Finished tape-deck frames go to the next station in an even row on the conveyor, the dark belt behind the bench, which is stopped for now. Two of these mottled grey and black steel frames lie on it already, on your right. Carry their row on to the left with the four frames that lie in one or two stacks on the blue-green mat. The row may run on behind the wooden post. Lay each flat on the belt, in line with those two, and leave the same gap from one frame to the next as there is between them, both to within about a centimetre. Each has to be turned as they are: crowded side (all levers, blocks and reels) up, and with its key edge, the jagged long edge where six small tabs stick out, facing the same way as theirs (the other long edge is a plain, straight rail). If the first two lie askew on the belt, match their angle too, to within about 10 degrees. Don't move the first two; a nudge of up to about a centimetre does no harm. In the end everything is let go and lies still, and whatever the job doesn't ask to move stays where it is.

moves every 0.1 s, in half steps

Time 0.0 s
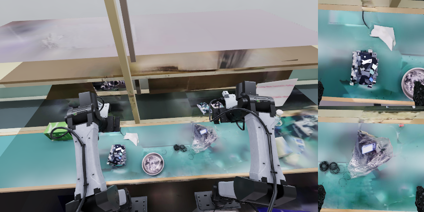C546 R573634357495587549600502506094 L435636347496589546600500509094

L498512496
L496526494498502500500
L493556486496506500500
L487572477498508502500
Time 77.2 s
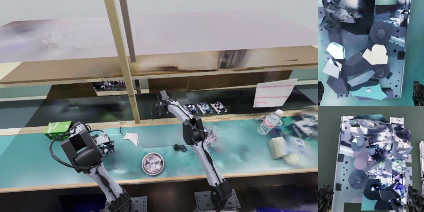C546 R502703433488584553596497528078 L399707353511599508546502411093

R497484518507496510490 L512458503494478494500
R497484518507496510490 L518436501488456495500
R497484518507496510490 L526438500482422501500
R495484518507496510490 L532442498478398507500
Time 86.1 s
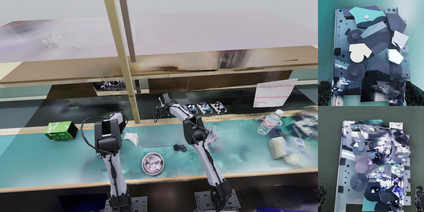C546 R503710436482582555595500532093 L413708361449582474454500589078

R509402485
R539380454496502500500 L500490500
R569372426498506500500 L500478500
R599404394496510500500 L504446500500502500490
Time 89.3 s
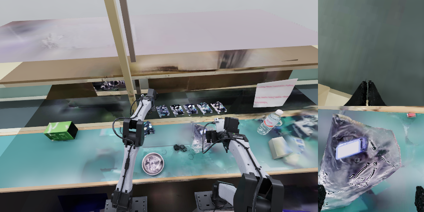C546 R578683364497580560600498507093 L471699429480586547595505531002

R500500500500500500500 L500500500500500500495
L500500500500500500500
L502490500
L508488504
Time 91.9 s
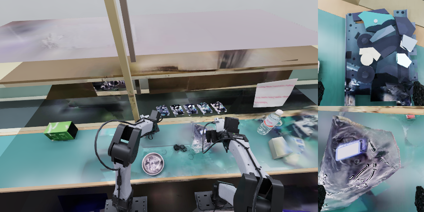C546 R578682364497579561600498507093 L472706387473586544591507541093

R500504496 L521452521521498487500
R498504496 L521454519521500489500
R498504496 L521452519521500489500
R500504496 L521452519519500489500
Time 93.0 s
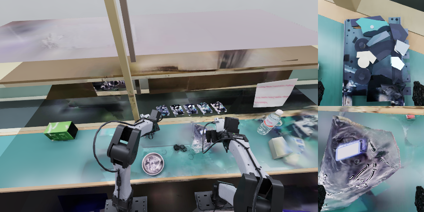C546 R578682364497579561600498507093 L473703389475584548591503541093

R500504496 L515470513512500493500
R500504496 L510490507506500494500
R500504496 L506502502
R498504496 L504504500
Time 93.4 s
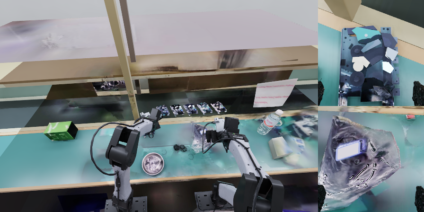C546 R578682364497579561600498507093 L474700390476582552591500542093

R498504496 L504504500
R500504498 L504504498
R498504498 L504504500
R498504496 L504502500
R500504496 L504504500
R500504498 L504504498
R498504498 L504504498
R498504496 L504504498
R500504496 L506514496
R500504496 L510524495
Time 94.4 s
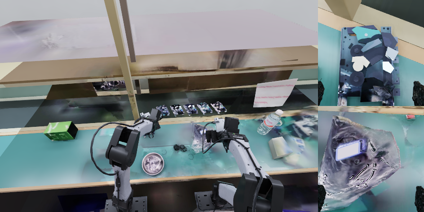C546 R578682364497579561600498507093 L474700390476582552591500542093

R498504498 L512538495
R498504496 L510546497
R500504496 L506546500
R500504496 L504546500
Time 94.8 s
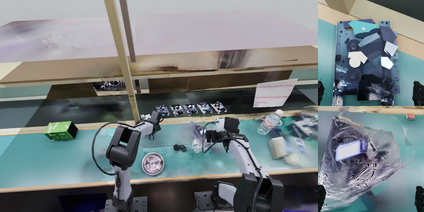C546 R578682364497579561600498507093 L475703389478581554591498541093

R498504498 L504542502
R498504496 L502540498494500502500
R500504496 L500538496492500501500
R500504498 L500538494492500501500
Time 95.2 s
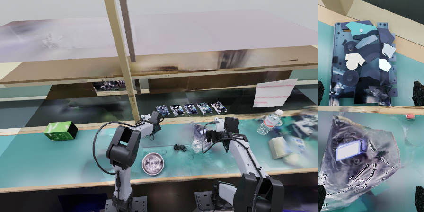C546 R578682364497579561600498507093 L476703390478581555591497542093

R498504496 L500538494492500501500
R498504496 L500538494492500501500
R500504496 L500538494492500503500
R500504496 L500538494492500503500
R498504498 L500532494492500501500
R498504498 L500520496
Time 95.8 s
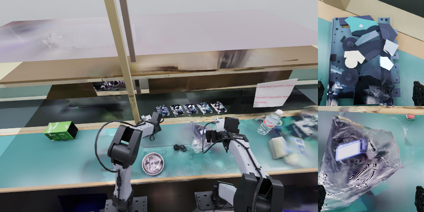C546 R578682364497579561600498507093 L476706390478582553591498542093

R500504496 L500518496
R500504496 L498518496
R498504498 L500518496
R498504496 L500518496
R500504496 L498518498
R500504498 L498518496
R498504498 L498518496
R498504496 L500518496
R500504496 L498518496
R500504496 L498518496
R498504496 L500518496
R498504498 L500518496
R498504496 L500518496
R500504496 L498518496
R500504496 L498518496
R498504498 L500518498
R500504496 L500516498
R500504496 L496520494
R498504498 L495522492
R498504498 L493524490
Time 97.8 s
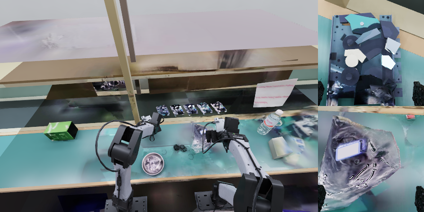C546 R578682364497579561600498507093 L475707389477582553591498542093

R500504496 L493524490
R500504496 L494518496
R500504498 L496512498
R498504498 L496510500
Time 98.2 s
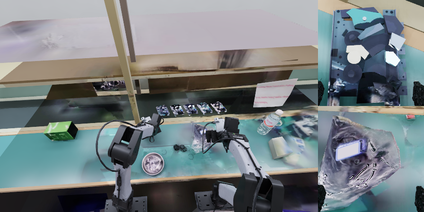C546 R578682364497579561600498507093 L475708388477582552591498542093

R498504496 L496510500
R500504496 L496512498
R500504496 L496512498
R498504498 L496512498
R498504498 L496512498
R500504496 L496512498
R500504496 L496512498
R498504498 L496510498
R498504496 L496510498
R500504496 L498510498
R500504496 L498510498
R498504498 L498510498
R498504498 L498510498
R500504496 L500510498
R498504496 L500510498
R498504496 L500508498
R500504498 L500506498
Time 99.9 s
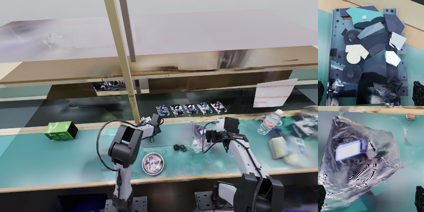C546 R578682364497579561600498507093 L475709388477582552591498542093

R498504498 L500506498
R498504496 L500506498
R500504496 L500504498
R500504496 L500504498
R498504496 L500504498
R498504498 L502504498498502500460
R500504498 L502504498498502500460
R500504496 L502504500500502500460
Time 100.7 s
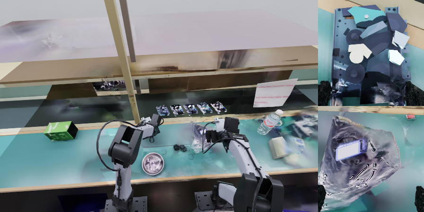C546 R578682364497579561600498507093 L475709388477582552591499542078

R500504496 L502504500500502500460
R498504498 L502504500500502500460
R498504498
R500504496
R500504498
R498504496 L502498500
R498504496 L502494498
R500504496 L502480496
R500504498 L502466494
R498504496 L509446489498502500490
R498504498 L513424485500504500490
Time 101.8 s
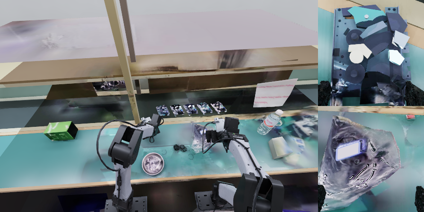C546 R578682364497579561600498507093 L475709387477583551591500542078

R498504496 L539416486500514498490
R500504496 L565412490504522498490
R498504496 L577418515508526497490
R498504498 L578426531508528497490
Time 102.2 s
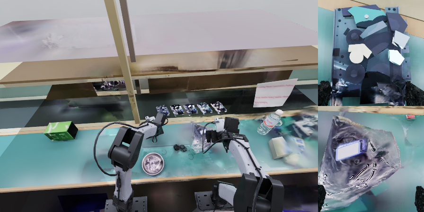C546 R578682364497579561600498507093 L482704384480584550594501534078

R500504498 L552434561508520497490
R498504496 L529450580506514498490
R498504496 L510472589502508500490
R500504498 L497488584
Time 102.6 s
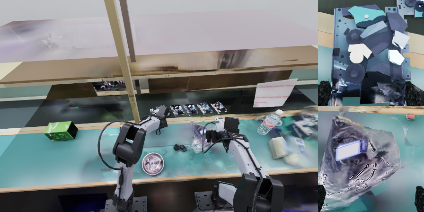C546 R578682364497579561600498507093 L490698397487582555596498526078

R500504496 L487486583498500504490
R498504498 L487478585
R498504498 L487476585
R498504496 L481480585
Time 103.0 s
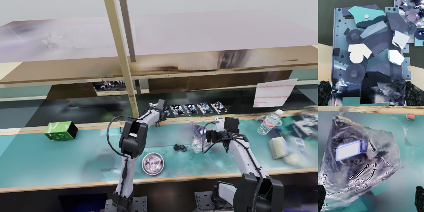C546 R578682364497579561600498507093 L488699411486582555596498527078

R500504496 L473486580
R498504496 L467490576498502500490
R498504498 L466490566
R500504496 L468488558
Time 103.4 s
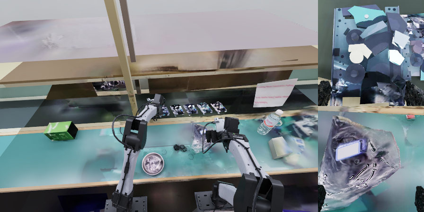C546 R578682364497579561600498507093 L482700424485582555596498528078

R500504496 L471486548
R498504498 L475486543
R498504498 L480486535
R498504496 L482486529
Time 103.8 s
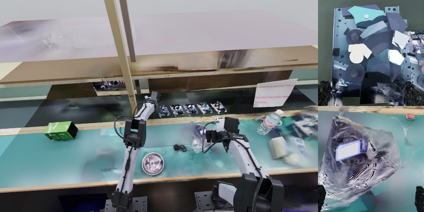C546 R578682364497579561600498507093 L478701431485583554596498528078

R500504496 L487484519
R500504496 L491482515
R498504496 L495480512
R498504498 L497478510
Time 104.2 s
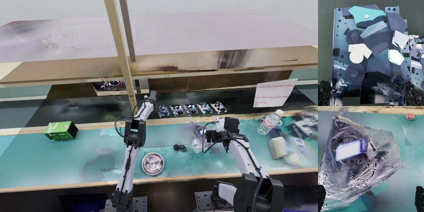C546 R578682364497579561600498507093 L477702432486583553596499528078

R500504496 L497478508
R500504496 L497478508
R498504498 L497478508
R498504498 L497478508
R500504496 L497478508
R500504498 L497476508
R498504498 L497478508
R498504498 L497478510
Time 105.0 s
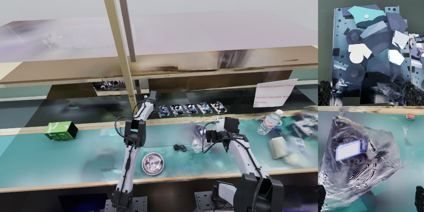C546 R578682364497579561600498507093 L477702432486584553596499527078

R500504498 L497478510
R500504496 L497478510
R498504496 L497482508
R498504496 L498484506
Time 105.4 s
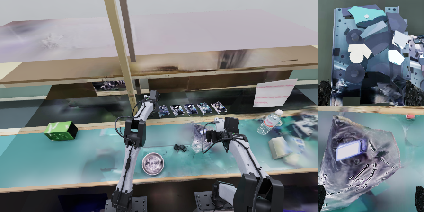C546 R578682364497579561600498507093 L477701432486583553596499527078

R500504498 L498484506
R500504498 L498484506
R498504496 L498484506
R498504496 L498484506
R500504496 L498484506
R498504496 L498484506
R498504498 L498484506
R500504496 L500486506
R500504496 L500492504
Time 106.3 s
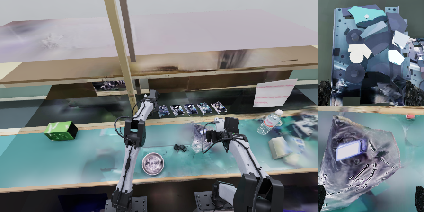C546 R578682364497579561600498507093 L477700433486583554596499527078

R498504496 L500494502
R498504498
R500504498
R498504496 L494508504
R498504498 L486518505498500500490
R498504496 L486534505
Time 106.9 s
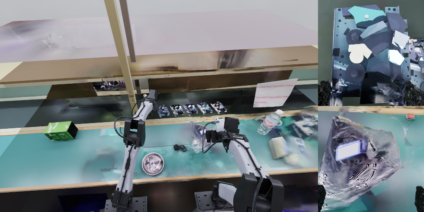C546 R578682364497579561600498507094 L476701433486583554596499527078

R500504498 L490552503
R498504498 L498550504
R498504496 L506546504
R500504496 L508532506
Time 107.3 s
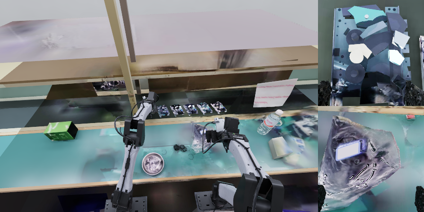C546 R578682364497579561600498507094 L474706433486584552596499527078

R498504496 L508522504
R498504498 L506516504
R500504498 L506516502
R500504496 L506514502
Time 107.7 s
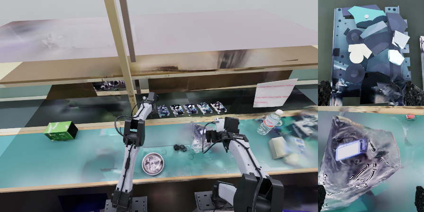C546 R578682364497579561600498507094 L474706433486584553596499527078

R498504496 L506514502
R498504498 L506514502
R500504498 L506514502
R500504496 L506514502
R498504496 L506514502
R498504498 L506514502
R500504498 L506514502
R500504498 L504514500
R498504496 L504514498
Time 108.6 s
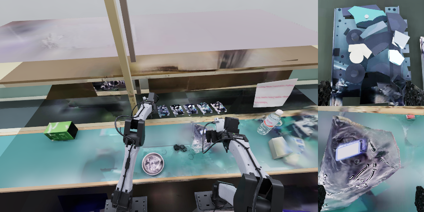C546 R578682364497579561600498507094 L474707433486583553596499527078

R498504496 L502508500
R498504498 L504504500
R500504498 L502502500
R500504496
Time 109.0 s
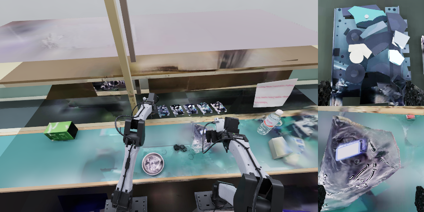C546 R578682364497579561600498507094 L474708433486583553596499527078

R498504496
R498504498
R500504498
R500504498
R500504496
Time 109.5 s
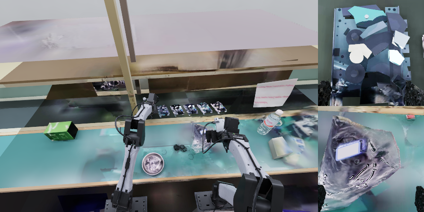C546 R578682364497579561600498507094 L474708433486584553596499527078

R498504496
R498504498
R498504496 L498504498
R500504498 L496510496
R498504498 L496508496
R498504496 L500496500
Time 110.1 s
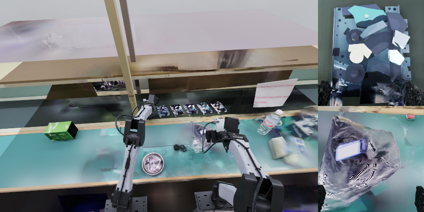C546 R578682364497579561600498507094 L474711432486584552596499527078

R500504496 L502490502502500500517
R498504496 L500488500502500500517
R500504498 L500488500500500500515
R498504496 L498490498
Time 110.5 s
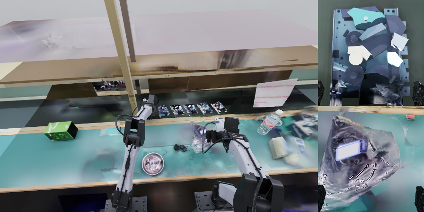C546 R578682364497579561600498507094 L474711433486583553596499527093

R498504498 L498492496
R500504498 L498490496
R500504496 L500480496
R500504498 L500468496
R498504496 L504436492
R498504498 L507406488
R500504498 L534392468
